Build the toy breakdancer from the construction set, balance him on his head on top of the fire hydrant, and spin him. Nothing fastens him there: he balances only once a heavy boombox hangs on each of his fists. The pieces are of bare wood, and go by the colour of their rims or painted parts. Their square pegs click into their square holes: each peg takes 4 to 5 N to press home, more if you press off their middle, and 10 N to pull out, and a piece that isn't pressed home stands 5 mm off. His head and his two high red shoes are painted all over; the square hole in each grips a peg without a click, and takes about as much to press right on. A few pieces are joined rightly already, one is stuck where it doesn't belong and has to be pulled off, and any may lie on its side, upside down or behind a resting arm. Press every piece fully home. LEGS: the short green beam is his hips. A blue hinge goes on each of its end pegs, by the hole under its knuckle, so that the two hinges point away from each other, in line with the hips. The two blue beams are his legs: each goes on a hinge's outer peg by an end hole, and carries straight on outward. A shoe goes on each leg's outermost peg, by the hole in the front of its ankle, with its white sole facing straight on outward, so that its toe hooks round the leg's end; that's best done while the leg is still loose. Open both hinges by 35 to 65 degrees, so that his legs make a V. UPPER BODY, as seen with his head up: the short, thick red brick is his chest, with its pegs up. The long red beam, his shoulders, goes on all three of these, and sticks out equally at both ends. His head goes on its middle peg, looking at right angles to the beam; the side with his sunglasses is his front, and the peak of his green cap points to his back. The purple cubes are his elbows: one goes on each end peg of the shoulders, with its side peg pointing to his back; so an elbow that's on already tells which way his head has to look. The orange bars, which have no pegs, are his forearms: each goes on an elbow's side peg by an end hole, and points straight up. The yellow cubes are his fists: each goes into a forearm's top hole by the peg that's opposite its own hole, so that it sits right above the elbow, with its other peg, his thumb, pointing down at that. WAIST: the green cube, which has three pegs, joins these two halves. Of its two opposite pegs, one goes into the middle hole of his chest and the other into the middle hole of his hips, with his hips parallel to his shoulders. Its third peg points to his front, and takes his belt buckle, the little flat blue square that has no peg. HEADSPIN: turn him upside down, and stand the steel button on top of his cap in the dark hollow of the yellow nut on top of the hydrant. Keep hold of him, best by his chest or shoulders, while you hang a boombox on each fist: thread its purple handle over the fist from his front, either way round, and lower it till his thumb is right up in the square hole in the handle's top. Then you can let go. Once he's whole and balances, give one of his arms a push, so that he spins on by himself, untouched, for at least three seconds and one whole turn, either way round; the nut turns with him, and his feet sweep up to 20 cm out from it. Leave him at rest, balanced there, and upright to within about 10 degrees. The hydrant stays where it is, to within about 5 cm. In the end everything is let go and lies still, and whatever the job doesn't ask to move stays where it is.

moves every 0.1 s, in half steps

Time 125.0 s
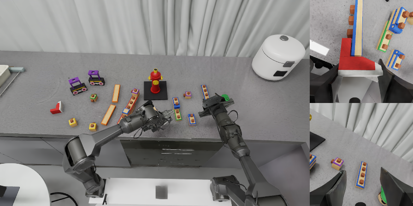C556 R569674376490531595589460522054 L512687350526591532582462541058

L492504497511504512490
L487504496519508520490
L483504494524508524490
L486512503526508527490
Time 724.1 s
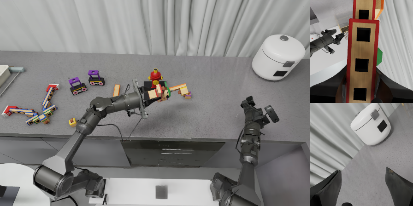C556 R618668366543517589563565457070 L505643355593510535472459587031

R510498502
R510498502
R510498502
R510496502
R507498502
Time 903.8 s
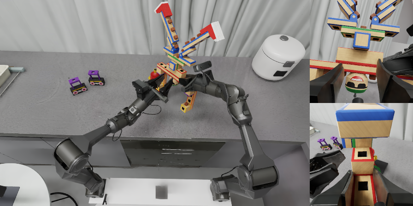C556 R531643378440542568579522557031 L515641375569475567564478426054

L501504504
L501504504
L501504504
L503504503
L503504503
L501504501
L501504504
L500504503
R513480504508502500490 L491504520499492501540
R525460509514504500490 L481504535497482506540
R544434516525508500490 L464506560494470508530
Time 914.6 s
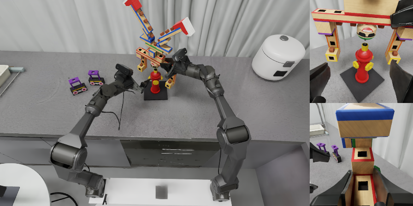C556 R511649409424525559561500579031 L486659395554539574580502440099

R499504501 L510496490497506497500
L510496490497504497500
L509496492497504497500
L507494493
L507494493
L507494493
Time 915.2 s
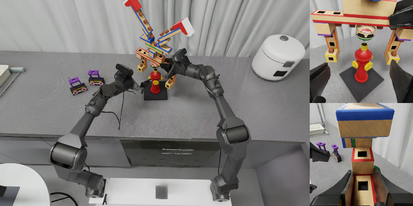C556 R511650409424526559561501579031 L486659395555540574580501440099

L507496493
L506496492
L507496493
L507496493
L507496493
L506496492
L506496492
L506496494
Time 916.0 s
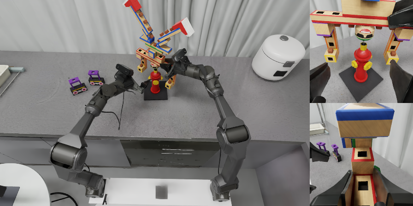C556 R510650409424526559561501579031 L486659395555540573579501439099

L506496494
L506496494
L506496494
L504496496
L504496496
R501504501 L504496496
R501510504 L504496496
R503512506497502500490 L504496496
R503514506 L504496496
R503516506 L504496496
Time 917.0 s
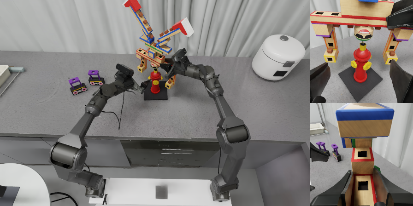C556 R510650409424526559561500579031 L486659394556540573579501439099

R503520506494500500490 L503496497
R501522507 L501498496
R501522507 L501498496
R503522506496500499490
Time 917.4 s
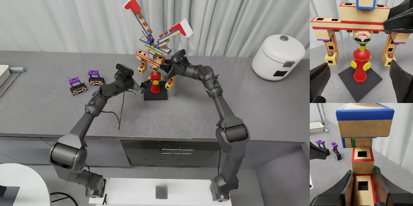C556 R510653410424527559561502579031 L486658394556540573579501439099

R503520503
R503522503494500500490
R503524503493500498490
R503522503
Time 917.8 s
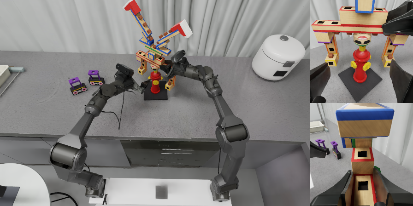C556 R510654410424528558561502579031 L486658394556540573579501439099

R503520503
R503520503
R503520503
R503520503
R503520503
R503520503
R501518501
R501516501
R501516501
R501516501
R501516501
R501516501
R501516501
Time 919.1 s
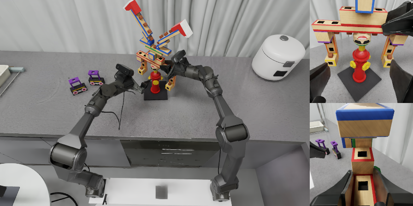C556 R511654410424528558561503579031 L486658394556540573579500439099

R501516501
R500514500
R499514501
R499514501
R500514500
R500514500
R499514501
R499514501
R500514500
R500514500
R499514501
R499514501
R500514500 L483512514499492499500
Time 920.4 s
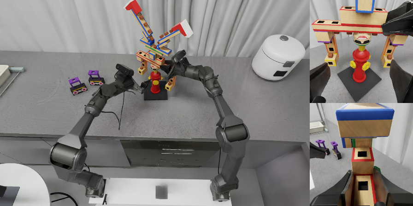C556 R511654410424528558561503579031 L486658394556540572579500439099

R500514500 L466524525497484500500
R499514501 L437542541494472500500
R499514501 L416554554493462501500
R500514500 L400566558493456501500
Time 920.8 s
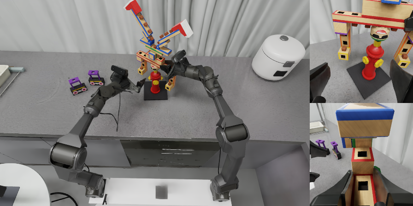C556 R511654410424528558561503579031 L478664399546541578587497451099

R500514500 L396572556493454504500
R499514501 L392572552494454506500
R499514501 L389568546494454506500
R500514500 L383566537498456507500
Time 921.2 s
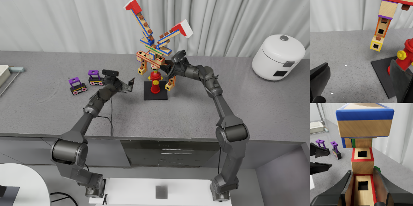C556 R511654410424528558561503579031 L461675405525546585596495474099

R500514500 L382562533500456508500
R500514500 L378558526503456511500
R499514501 L377554522504456510500
R499514501 L375550515505456511500
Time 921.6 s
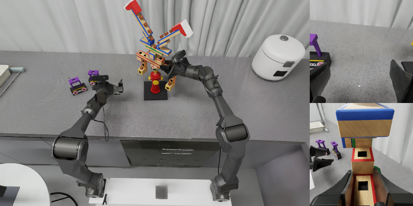C556 R511654410424528558561503579031 L443685408504547588600495498099

R500514500 L374548508505456511500
R500514500 L373544500507458513500
R499514501 L371542493508460514500
R499514501 L376538486510460516500
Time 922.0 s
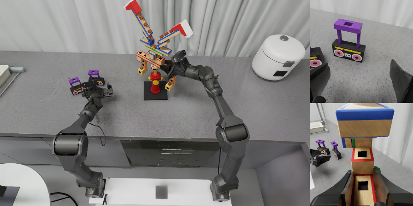C556 R511654410424528558561503579031 L424693407481546587597496523099

R500514500 L379534481511462517500
R499514501 L393526478511468517500
R499514501 L407518478511474517500
R500514500 L428508483511482517500
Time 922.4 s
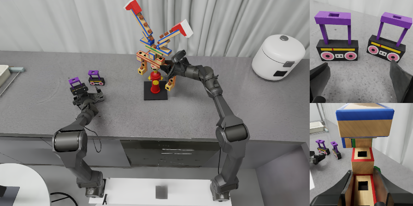C556 R511654410424528558561503579031 L407700402463543582591498542099

R500514500 L444504488511486517500
R499514501 L459498492508492517500
R499514501 L469496497507496516500
R500514500 L479492501507500516500
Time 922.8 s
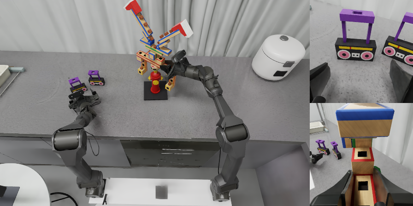C556 R511654410424528558561503579031 L401701399456540580587498549099

R500514500 L486492505505502514500
R499514501 L493490507504502516500
R499514501 L496490507503504514500
R500514500 L496490507503504514500
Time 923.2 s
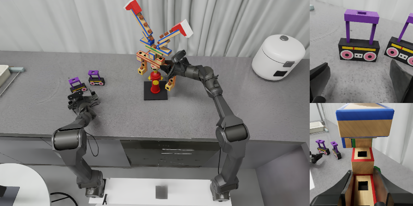C556 R511654410424528558561503579031 L400702398455539580587498550099

R500514500 L497490508503504514500
R499514501 L497490508503504514500
R499514501 L497490508503504514500
R500514500 L497490508503504514500
R500514500 L497490508503504514500
R499514501 L498490507503504511500
R499514501 L501492504501504510500
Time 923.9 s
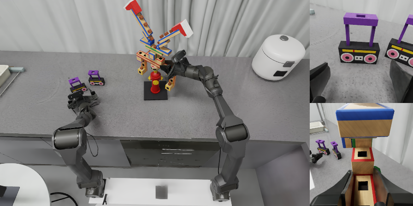C556 R511654410424528558561503579031 L399701399454537581587501549099

R500514500 L501496504500504506500
R500514500
R499514501
R500514500
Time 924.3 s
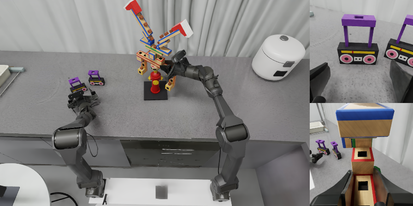C556 R511654410424528558561503579031 L400701399455536581588502548099

R500514500
R500514500
R499514501
R500514500
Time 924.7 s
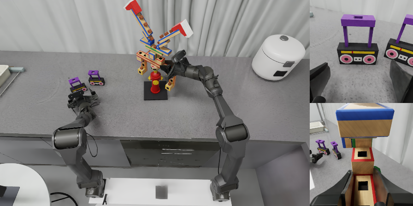C556 R511654410424528558561503579031 L400701399455536582588503548099

R500514500
R499514501
R499512501
R499512501
R499514501
R499514501
R499514501
R499512501 L488504514501498499500
R499512501 L477510531503496500500
R499512501 L470512543503494500500
R499512501 L471508545503494500500
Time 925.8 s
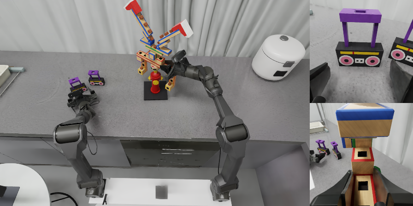C556 R511654410424528558561503579031 L396704404453537580587503549099

R499512501 L477500534504496501500
R499512501 L481494527504496501500
R500512500 L483492525506496500500
R500512500 L485490525506496500500
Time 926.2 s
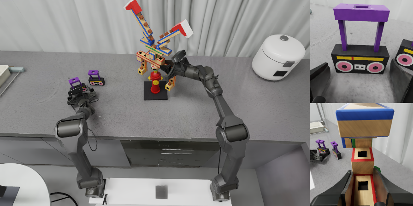C556 R511654410424528558561503579031 L394706408452537580586503550099

R499512501 L488488517506496500500
R500512500 L491486514
R500512500 L488486514506498500500
R499512501 L488484514506498500500
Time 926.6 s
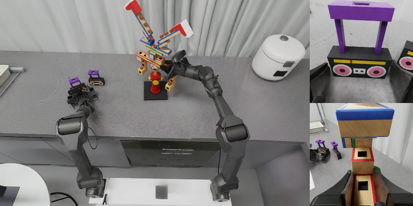C556 R511654410424528558561503579031 L392708411451537579586503551099

R499512501 L490486515506498500500
R500510500 L491484517506498503500
R500510500 L494484514
R499512501 L496480507
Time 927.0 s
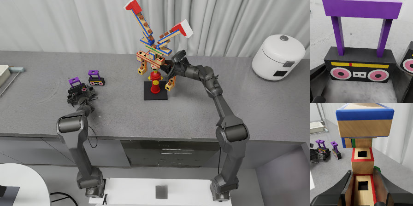C556 R511654410424528558561503579031 L391709412451537579586503552099

R499512501 L496478504
R500512500 L497476503
R500510500 L497476503
R499512501 L497476503
R499512501 L497476503
R500510500 L497476503
R500512500 L497476503
R499512501 L497478503
R499510501 L499482501
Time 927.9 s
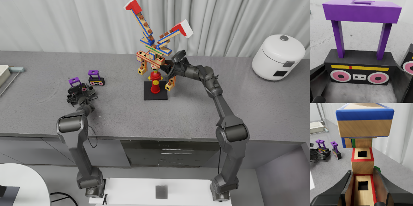C556 R511654410424528558561503579031 L391708413451535579585503552099

R500512500 L500486500
R500512500 L500486500
R500510500 L500486500
R499512501 L500488500
R499512501 L500488500
R500512500 L500488500
R500512500 L500488500
R499512501 L500488500
R499510501 L500488500
R500510500 L500490500
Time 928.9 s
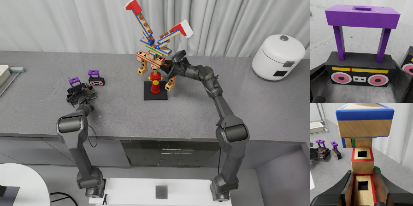C556 R511654410424528558561503579031 L391707413450535580585503552099

R500512500 L500494500
R499512501
R499512501
R500510500
R500510500
R499512501 L500498500
R500512500 L500496500
R500512500
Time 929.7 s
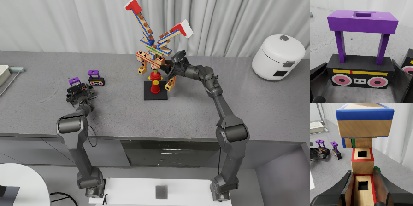C556 R511654410424528558561503579031 L391706413450534580585502552099

R499512501 L500498500
R499512501
R499512501
R500510500
R500510500
R499510501
R499510501
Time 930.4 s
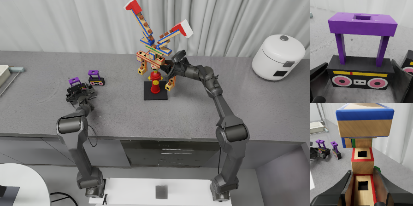C556 R511654410424528558561503579031 L391705413450534580585502552099

R500510500
R500510500
R500510500
R500510500
R500510500
R499510501
R499510501
R500510500
R500510500
R499510501
R500510500
R500510500
R499510501
R500510500
R500510500
R500510500
R499510501
R499510501
R500510500
R500510500 L500500500501500499460
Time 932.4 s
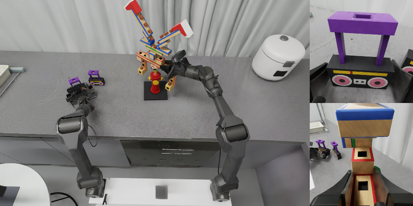C556 R511654410424528558561503579031 L391705413450534580585502552093

R500510500 L500500500501500499460
R499510501 L500500500501500499460
R499510501 L501500499500500500460
R500508500 L500500500500500500460
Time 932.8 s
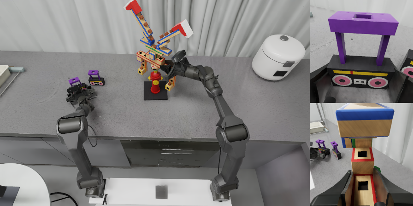C556 R511654410424528558561503579031 L391705413450534580585502552087

R500508500 L500500500
R499508501
R499508501
R500508500
R500508500
R499510501
R499508501
R500508500
R500508500
R499508501
R499508501
R500508500
R500510500
R499510501
R499508501
R499508501
R499508501
R499508501
R499508501
R499508501
R500508500
R500508500
R499508501 L500466500501500501490
R499508501 L500432500504500501490
R500508500 L497380506517504506490
R500508500 L491334511531506512490
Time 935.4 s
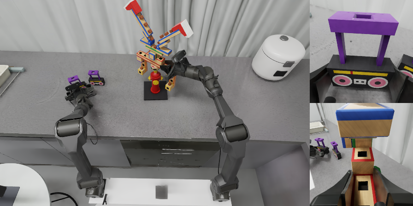C556 R511654410424528558561503579031 L391699413452535581586500551087

R499508501 L491316511541512516490
R499508501 L496322507542516518490
R500508500 L520350509537522515490
R500506500 L541374513532526513490
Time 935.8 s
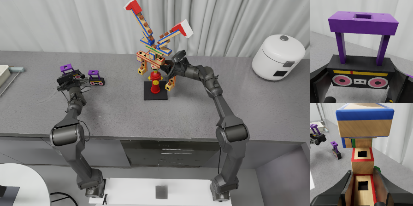C556 R511654410424528558561503579031 L391677414458517589590498543087

R499508501 L562396518527532513490
R499508501 L575406520524534510490
R500508500 L592420520520538509490
R500508500 L604430522517540506490
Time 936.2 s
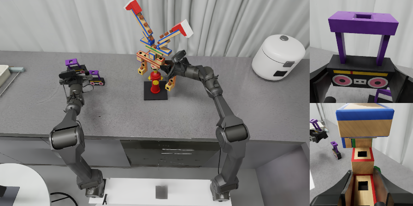C556 R511654410424528558561503579031 L402670417475511596597500525087

R500508500 L617442521514544506490
R500508500 L621452516511544503490
R499508501 L624462511507544502490
R500508500 L626466507504544501490
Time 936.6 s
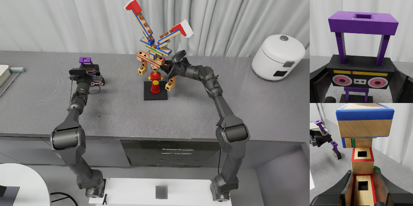C556 R511654410424528558561503579031 L419670419497514599600503502087

R500506500 L632480501500544500490
R499506501 L637492498497544497490
R500506500 L637506495493544496490
R500506500 L635516493490542496490
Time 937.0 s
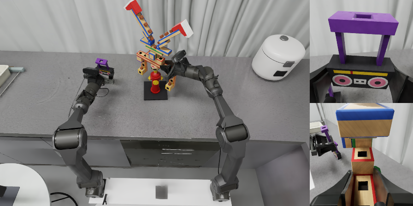C556 R511654410424528558561503579031 L439673418521521596597505478087

R500506500 L629530490487538496490
R500506500 L625542488485534495490
R499506501 L619552482480532494490
R499506501 L615558478477530494490
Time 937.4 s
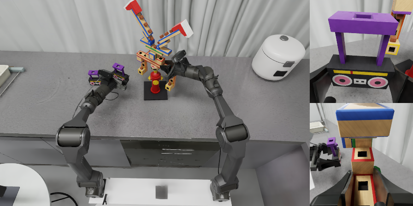C556 R511654410424528558561503579031 L459681415540531586590504457087

R500506500 L598552478479526495490
R500506500 L585548479482520495490
R499506501 L562532498487512496490
R499506501 L546518516493506493490
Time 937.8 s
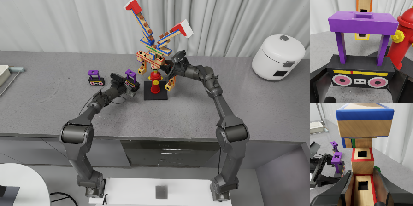C556 R511654410424528558561503579031 L472690411552540576582501443087

R500506500 L531504529497500491490
R500506500 L521494533500496492490
R499506501 L512486527500494492490
R500506500 L508486523500494492490
